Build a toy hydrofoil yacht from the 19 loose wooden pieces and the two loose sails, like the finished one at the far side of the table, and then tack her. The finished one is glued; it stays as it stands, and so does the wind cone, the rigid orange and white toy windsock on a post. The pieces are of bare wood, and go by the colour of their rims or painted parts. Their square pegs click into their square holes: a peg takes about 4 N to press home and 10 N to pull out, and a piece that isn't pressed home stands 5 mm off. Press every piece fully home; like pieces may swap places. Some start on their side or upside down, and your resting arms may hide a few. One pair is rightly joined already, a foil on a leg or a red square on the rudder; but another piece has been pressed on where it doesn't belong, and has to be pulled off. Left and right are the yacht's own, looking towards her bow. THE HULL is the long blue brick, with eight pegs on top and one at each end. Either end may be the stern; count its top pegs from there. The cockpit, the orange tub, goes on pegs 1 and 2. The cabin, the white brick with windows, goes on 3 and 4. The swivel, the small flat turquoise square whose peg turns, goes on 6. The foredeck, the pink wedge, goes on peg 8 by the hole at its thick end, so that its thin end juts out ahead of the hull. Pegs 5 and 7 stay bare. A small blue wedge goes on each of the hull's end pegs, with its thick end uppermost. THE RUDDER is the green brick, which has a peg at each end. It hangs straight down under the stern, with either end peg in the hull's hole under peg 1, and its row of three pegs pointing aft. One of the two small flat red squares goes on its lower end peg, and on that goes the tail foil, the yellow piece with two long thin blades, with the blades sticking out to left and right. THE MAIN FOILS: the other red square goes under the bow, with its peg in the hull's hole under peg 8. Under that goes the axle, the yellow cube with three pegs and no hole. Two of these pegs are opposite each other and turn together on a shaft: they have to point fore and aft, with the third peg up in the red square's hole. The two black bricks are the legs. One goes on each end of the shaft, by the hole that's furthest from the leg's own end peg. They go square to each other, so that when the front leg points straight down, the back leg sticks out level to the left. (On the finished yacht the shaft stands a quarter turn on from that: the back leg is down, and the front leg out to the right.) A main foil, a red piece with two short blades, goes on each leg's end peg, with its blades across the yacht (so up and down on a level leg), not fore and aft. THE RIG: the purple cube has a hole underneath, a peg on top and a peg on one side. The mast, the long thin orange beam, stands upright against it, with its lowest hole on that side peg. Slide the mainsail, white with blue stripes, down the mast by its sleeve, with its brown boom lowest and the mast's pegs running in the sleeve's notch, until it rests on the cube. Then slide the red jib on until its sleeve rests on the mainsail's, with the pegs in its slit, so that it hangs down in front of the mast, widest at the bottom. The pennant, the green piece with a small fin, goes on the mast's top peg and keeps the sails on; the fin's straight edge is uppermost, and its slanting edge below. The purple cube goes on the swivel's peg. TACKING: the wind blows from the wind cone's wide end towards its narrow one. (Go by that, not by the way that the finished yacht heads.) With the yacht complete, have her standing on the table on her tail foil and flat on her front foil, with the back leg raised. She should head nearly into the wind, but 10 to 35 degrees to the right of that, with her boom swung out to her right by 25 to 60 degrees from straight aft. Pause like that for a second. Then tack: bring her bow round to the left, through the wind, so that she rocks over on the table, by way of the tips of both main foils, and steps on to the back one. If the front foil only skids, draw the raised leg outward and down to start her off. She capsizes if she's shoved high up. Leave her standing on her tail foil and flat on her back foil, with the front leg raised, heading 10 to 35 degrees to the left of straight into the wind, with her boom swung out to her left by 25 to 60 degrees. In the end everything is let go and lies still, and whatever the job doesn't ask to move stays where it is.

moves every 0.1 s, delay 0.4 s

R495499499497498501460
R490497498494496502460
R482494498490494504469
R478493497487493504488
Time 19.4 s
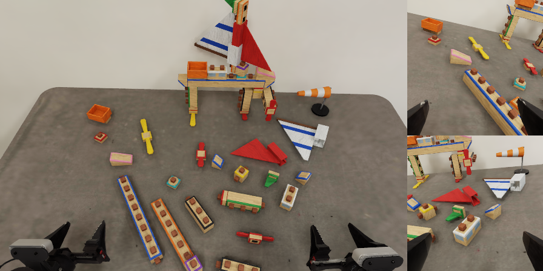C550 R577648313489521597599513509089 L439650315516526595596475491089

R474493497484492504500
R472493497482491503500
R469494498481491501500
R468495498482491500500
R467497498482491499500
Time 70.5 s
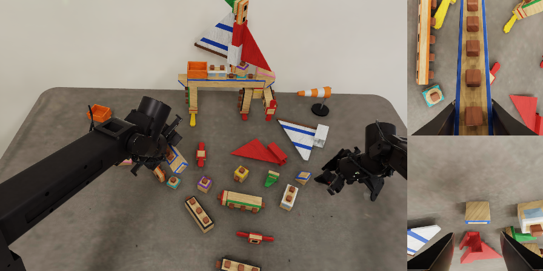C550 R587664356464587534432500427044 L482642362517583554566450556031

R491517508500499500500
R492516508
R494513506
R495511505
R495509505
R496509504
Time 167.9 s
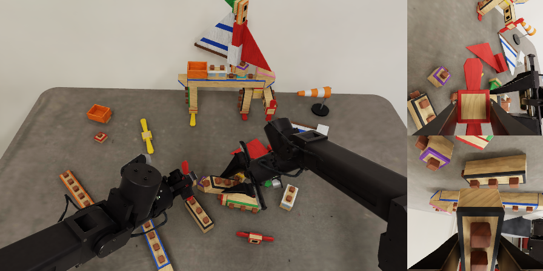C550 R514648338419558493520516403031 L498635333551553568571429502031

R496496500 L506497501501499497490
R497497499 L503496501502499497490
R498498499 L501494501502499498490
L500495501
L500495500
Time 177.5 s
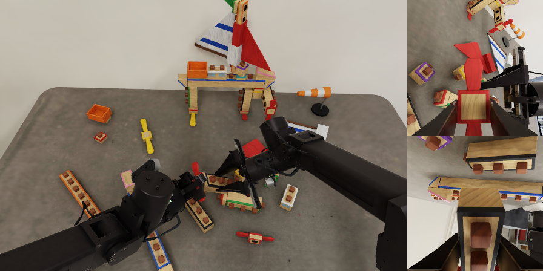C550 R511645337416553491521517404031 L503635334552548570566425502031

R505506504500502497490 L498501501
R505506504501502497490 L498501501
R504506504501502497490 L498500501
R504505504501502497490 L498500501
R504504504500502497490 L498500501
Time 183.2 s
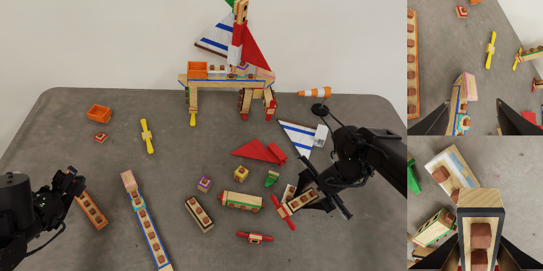C550 R571661330463593495553517417031 L433634328510561579557432546045

R526512481496492493490 L495501495
R524513481496492493490 L500500498
R520511485497494494490
R516511489498495495490
R513511490498496496490
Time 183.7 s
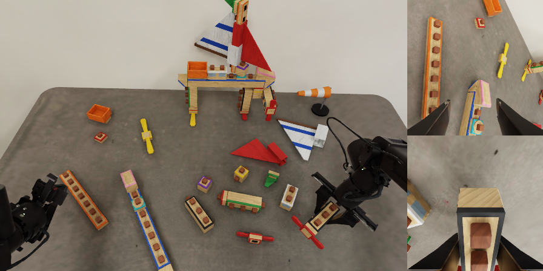C550 R582666322472595488563509423031 L427635324504563578553433551045

R513511491497497496490
R510508494498498497490
R507508495498499498490
R505509496
R505510497
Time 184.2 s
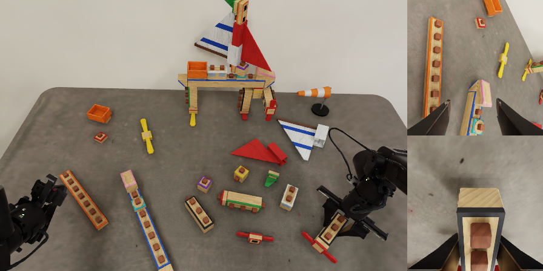C550 R587671317478596483569503428031 L427635324505562578554432551045

R504509498
R504508498
R504508497
R504506497
R504503497
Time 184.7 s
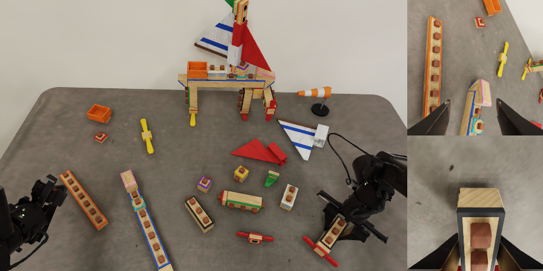C550 R588675317478596483570503428031 L427635324505562578554432550045

R504502497
R504502497
R504502497
R504502497
R504502497
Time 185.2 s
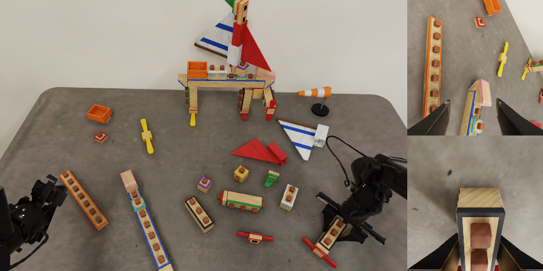C550 R588676317478596483570503429031 L427635324505562578554432550045

R504502497
R504502498
R504502498
R503502498
R503501498
R503501498
R503501498499500498515
R503501498499500498515
R503501498499500498513
R495497503502500502500
R494497504502500503500
R494497504502500503500
R495498503
R498489504501500502500 L503501503496499499500
R500479506501500503500 L507502505493499498500
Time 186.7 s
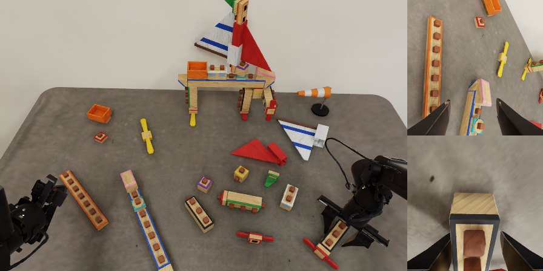C550 R590677315482596480570498429044 L427635324505562578554432550045

R503473505 L511502509489497498500
R504472503500500501500 L514502511486495498500
R503472502505499498500 L519504513483493500500
R501472503510498496500 L523506513481493501500
R499473503514497495500 L526508512481492505500
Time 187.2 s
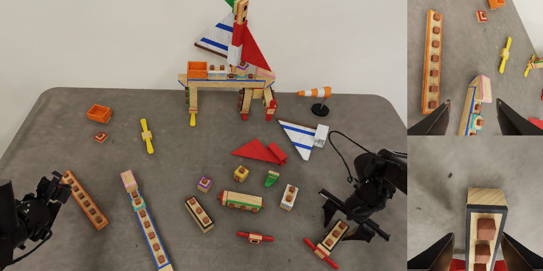C550 R590669319479596483570502428044 L432636327507570571553437557045

R498476503516496494500 L528508510483492508500
R500484503512497495500 L517506505489493507500
R500485504511498496500 L518506504491494509500
R500484504513498495500 L524506506491495512500
R500483504513498495500 L525506506492496511500
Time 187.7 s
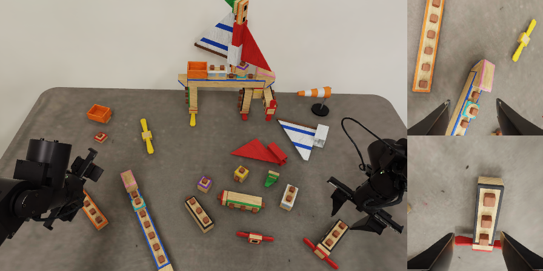C550 R590656320485599500572511432044 L446639333499587549552458574045

R500483504512498495500 L523507502495496513500
R499484503512499496500 L526506502497497515500
R499483503513499496500 L528508502497498515500
R500484503512499496500 L526508500499498515500
R500485503512499496500 L527508499501499516500
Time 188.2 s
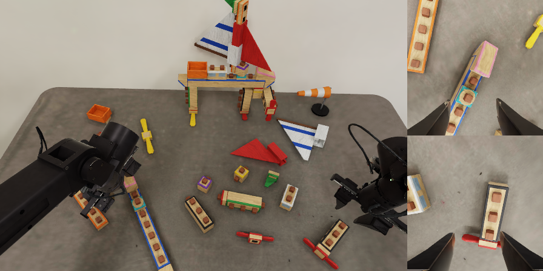C550 R589650320491598516575518436044 L457641335485591539554474580045

R500486502511499496500 L528508497502500515500
R500487502510499497500 L527510496503501515500
R500488502510499497500 L527510494505501515500
R500489502509499497500 L526510494505502515500
R500489503508500497500 L526511492506503514500
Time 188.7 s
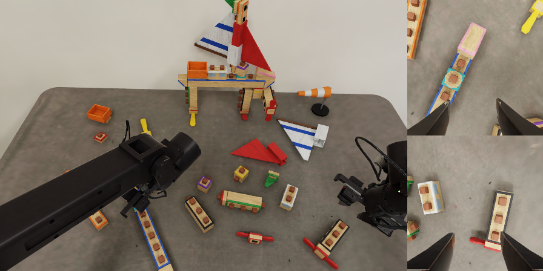C550 R588642320495594533577525441044 L475646335468586539561487578045

R500490503508500497500 L525512491507504514500
R500491502507500498500 L524513491507504514500
R501494503505500499500 L524513490508505513500
R502497504503500499500 L524514489508506513500
R502498503 L519511490508506511500
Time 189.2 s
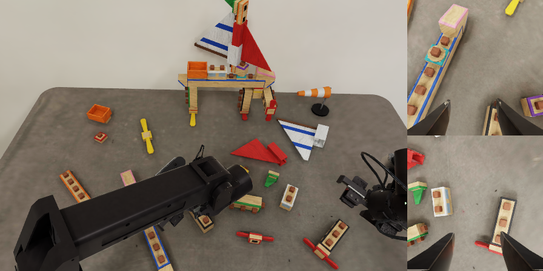C550 R587638319498590544578529445044 L490652331456576548568494573045

R502498503 L517511490508506510500
R502498503 L516511490507505509500
R502498503 L513511492506505509500
R501499503 L509509493505504508500
L506507495505504507500
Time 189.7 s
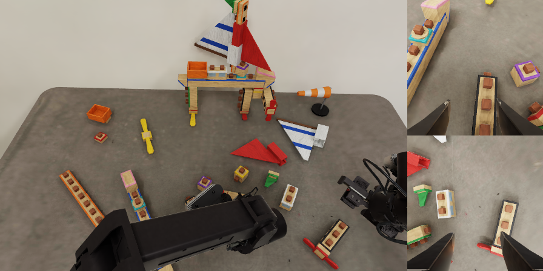C550 R587636319498588547579530446044 L503659325452564560576497565045

L504507496505503506500
L503506497504503506500
L501504498503502505500
L498503501503502504500
L496504504502501504500
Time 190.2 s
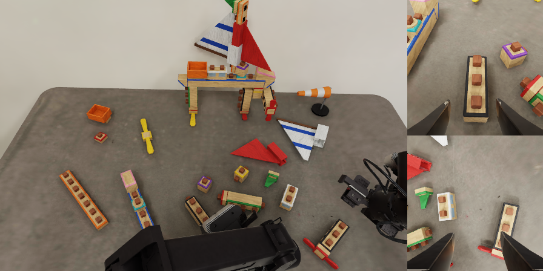C550 R587636320499588548579531446044 L509664321452556567580498559045

L496506505502501504500
L495506506502501504500
L495506505502501504500
L496503504501501503500
L496501503501501503500
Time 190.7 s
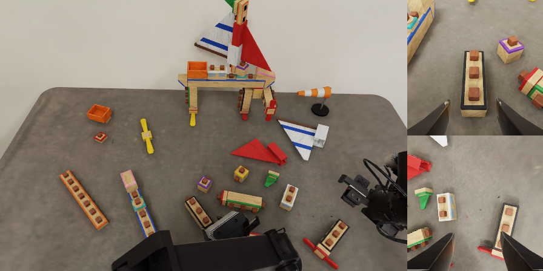C550 R587636320499588548579531446044 L510666321452553570582498557045

L496500502501501503500
L496499502501500503500
L497498502501500503500
L497499501501500503500
L498500501
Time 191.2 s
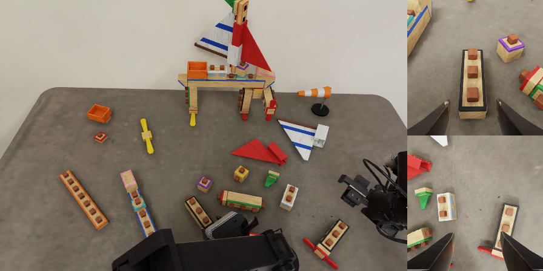C550 R587636320499588548579531446044 L510668322453553571582498557045

hold
hold
hold
hold
L496504505
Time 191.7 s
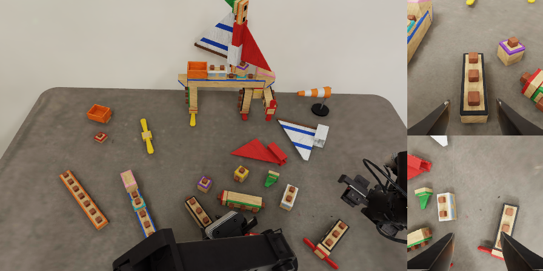C550 R587636320499588548579531446044 L509667322451551571583500556045

L493508510
L490510514
L492508515
L495506512
L497505509
L498504507
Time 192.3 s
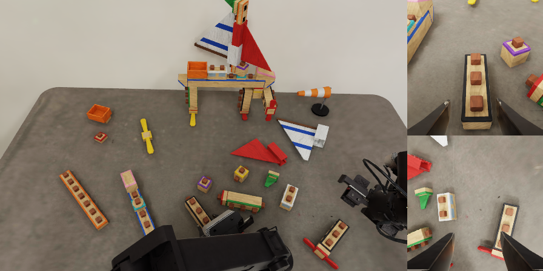C550 R587636320499588548579531446044 L506670325450550571582501557045

L498503507
L498502507
L498502506
L497503506
L498503506
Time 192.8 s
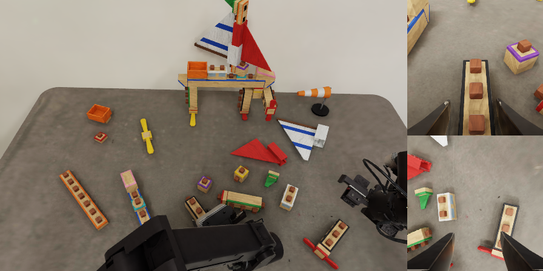C550 R587636320499588548579531446044 L503673329451550571582500557046

L500501504501500499460
L501499502501500499460
L501499500500500500468
L501499500500500500470
L501499500500500499470
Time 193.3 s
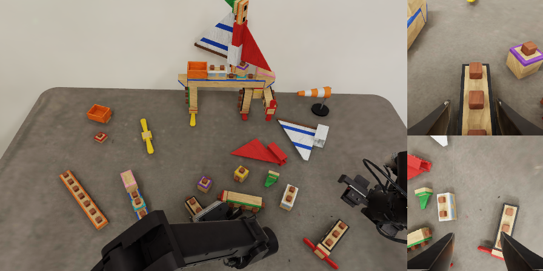C550 R587636320499588548579531446044 L502675332451550571582500557032

L501500500500501499470
hold
hold
hold
hold
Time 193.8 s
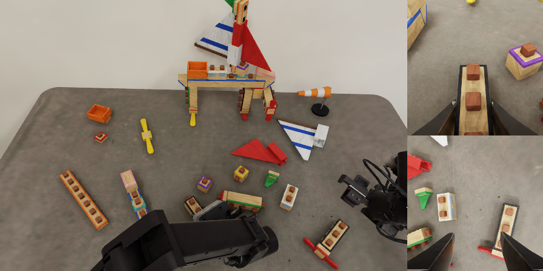C550 R587636320499588548579531446044 L502675332451550571582500557031

hold
hold
hold
R497502500499502502474 L500489500
R493505500498505505474 L499479500
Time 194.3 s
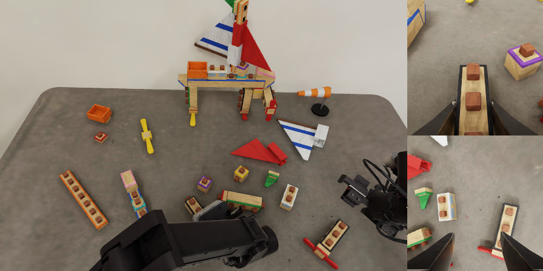C550 R587636320499588548579531446044 L502674332451550571582500557031

R490507500496507508484 L488474505497496498490
R488508501496509509500 L477475510494493496490
R488507501496508508500 L475481511493493496490
R488506500496508508500 L473484510493494495490
R487507500495509509500 L471487508492494493490
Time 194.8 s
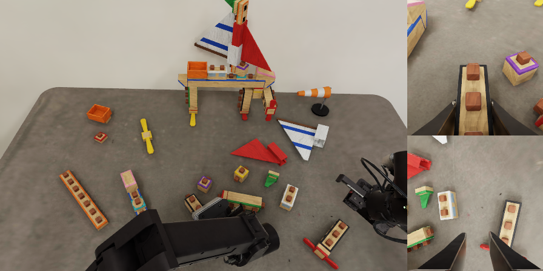C550 R585638320497589546575532442020 L502668332452552571582499557031

R486508500494510510500 L469484509492493491490
R491505499496507507500 L480490507495495494490
R491505498496507506500 L480491504495496494490
R489506498495509507500 L475490503494496492490
R486509498493510509500 L468483507494494489490
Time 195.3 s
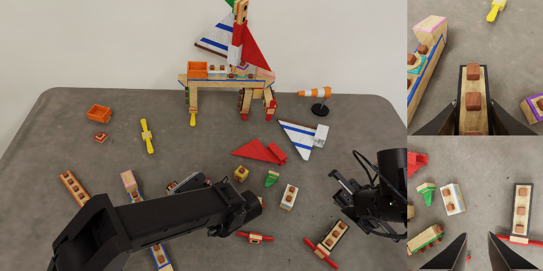C550 R580642321492591541563537431020 L488659338450564558574497567031

R491506498495507506500 L480489506496496493490
R490506497495507506500 L482491502496498493490
R488507496494509507500 L476489500496498490490
R486509496493510508500 L470483503497496488490
R487509496492511507500 L470483502498496488490
